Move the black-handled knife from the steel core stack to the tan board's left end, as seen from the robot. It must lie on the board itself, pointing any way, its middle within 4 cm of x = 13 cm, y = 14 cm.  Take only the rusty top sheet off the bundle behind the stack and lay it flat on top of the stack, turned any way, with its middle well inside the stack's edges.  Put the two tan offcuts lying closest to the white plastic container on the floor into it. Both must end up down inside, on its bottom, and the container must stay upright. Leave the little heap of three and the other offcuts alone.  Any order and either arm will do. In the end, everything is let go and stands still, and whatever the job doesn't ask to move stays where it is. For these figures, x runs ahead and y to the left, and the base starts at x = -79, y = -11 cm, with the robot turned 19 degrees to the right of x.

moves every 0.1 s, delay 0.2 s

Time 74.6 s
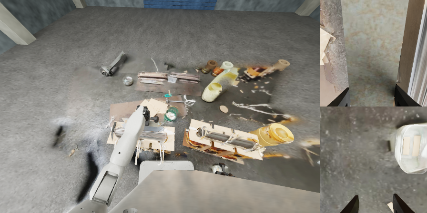C559 R632780230501599514599501486036e612632171 L468695324500600498490498401046e438649222 E500560

R500498499 L494500478501501500490
R500498500 L491495485504500500490
R500498500 L498498485
R500497500 L501500486e483493492
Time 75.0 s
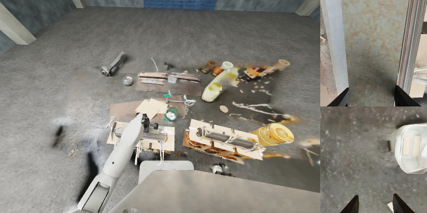C559 R632780230501599514599501486036e612632171 L467697312500600498489498401046e430648212 E500560

R500498500 L501501490e480492498
R500498500 L497501493
R500498500 L493500499
R500498500 L499501496
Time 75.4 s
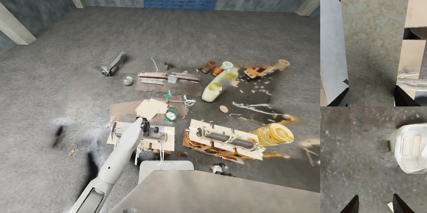C559 R632780230501599514599501486036e612632171 L468699306501600497489497401046e425646208 E500560

R500498500 L502502494e487493498
R501498500 L501502493501500500490e483492498
R500498500 L498500496
R500498500 L495497502
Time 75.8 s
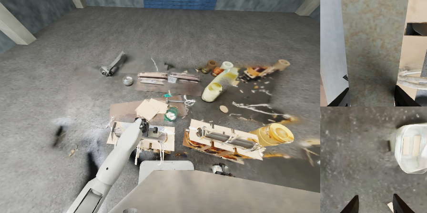C559 R632780230501599514599501486036e612632171 L467700305501600498490498401046e423645207 E500560

R500498500 L499496503
R500497500 L501497502
R500497500 L501497502
R500498499 L501497502
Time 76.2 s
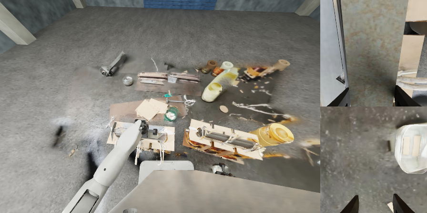C559 R632780230501599514599501486036e612632171 L466701304500600498489498401046e420644207 E500560

R500498500 L501497502
R501498500 L501497502
R500498500 L501497501
R500498500 L501497501
R500498500 L501497501
R500498500 L501497501
R500498500 L501497500
R500498500 L500498500
R500498499
R500498500
R500498500
R500498500
R500498500
R500498500
R500498500 L500498500
R500498500 L500503499
R500498500 L500507499
R500497500 L500508499
R500498500 L500507499e492495504
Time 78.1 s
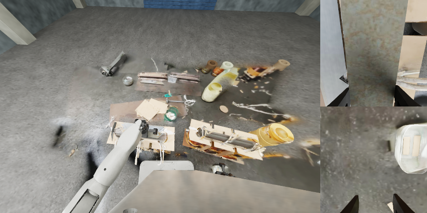C559 R632780230501599514599501486036e612632171 L466701305501600500489500401046e420644207 E500560

R500498499 L501505499e489494505
R500498500 L499504499
R500498500 L495501502501500501517
R500498500 L496499502501500501517
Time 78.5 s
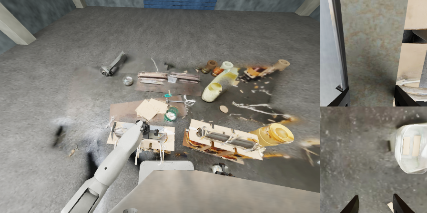C559 R632780230501599514599501486036e612632171 L468704303502600499489499401046e419644208 E500560

R500498500 L498498500500500500514
R500498500 L498498499
R501498500 L499498499
R500498500 L499499499
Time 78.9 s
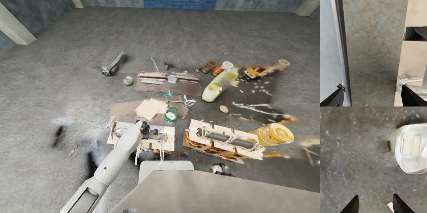C559 R632780230501599514599501486036e612632171 L467705304501600500489500401061e418644208 E500560

R500498500
R500498500 L499492499
R500498500 L499486500
R500498500 L498481500e484491508
R500497500 L499479500e481490510
R500497500 L495472502
R500498499 L497467502
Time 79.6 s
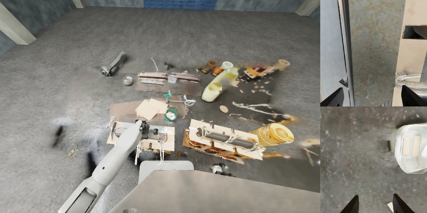C559 R632780230501599514599501486036e612632171 L467701304501600500489500401061e416643209 E500560

R501498500 L500468502
R501498500 L500472502e477485516
R500498500 L499483501e479487514
R500498500 L493491502
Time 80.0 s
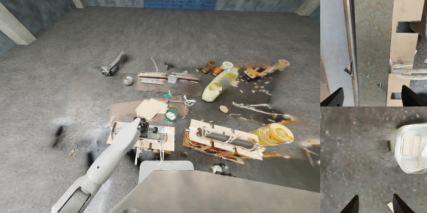C559 R632780230501599514599501486036e612632171 L468690304502600500489500401061e410640212 E500560

R500498500 L495495504
R500498500 L501498499
R500498500 L502499498
R500498500
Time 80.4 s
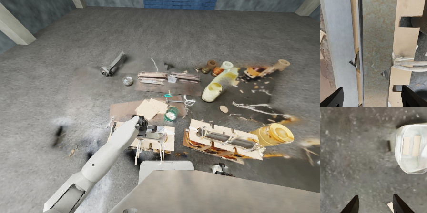C559 R632780230501599514599501486036e612632171 L466687306501600501489501401061e405637215 E500560

R500498500
R500498500
R500498500
R500498500
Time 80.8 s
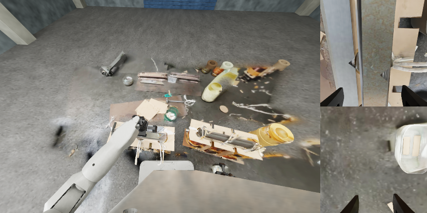C559 R632780230501599514599501486036e612632171 L466687305501600501489501401061e405637215 E500560

R500498500
R500498500
R500498500
R500498500
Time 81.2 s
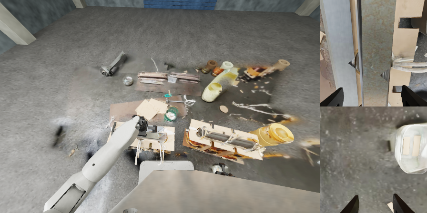C559 R632780230501599514599501486036e612632171 L466687305501600501489501401061e405638215 E500560

R500498500
R500498500
R500498500
R500497500
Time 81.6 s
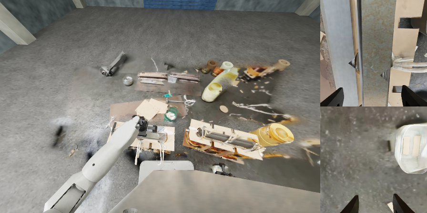C559 R632780230501599514599501486036e612632171 L466687305501600501489501401061e405638215 E500560

R500497500 L500498500
R500498500 L500498500
L500498500
R501498500
R500498500 L500498500
done
